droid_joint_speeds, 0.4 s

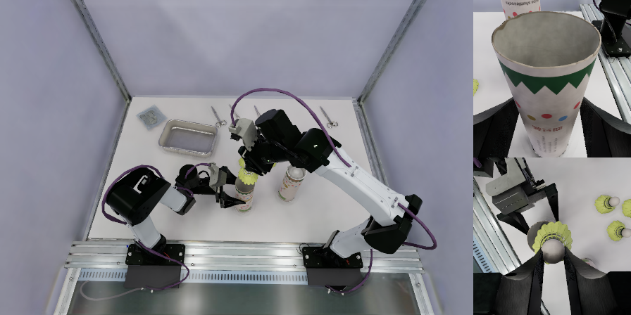R joints 52 84 97 -60 -8 -8, 205 -12 300, 30 63 -72, 90 -44 0, 21. L joints -34 98 20 78 59 1, 193 5 126, -4 -100 0, -100 4 -1, 64. Camera -171 16 963, 52 1 -86, 1 -100 -1

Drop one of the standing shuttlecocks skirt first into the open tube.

[0.04, 0.00, -0.06, 0.03, 0.01, 0.00, 0.77, 0.00, 0.00, -0.01, 0.00, 0.00, 0.00, 0.40]
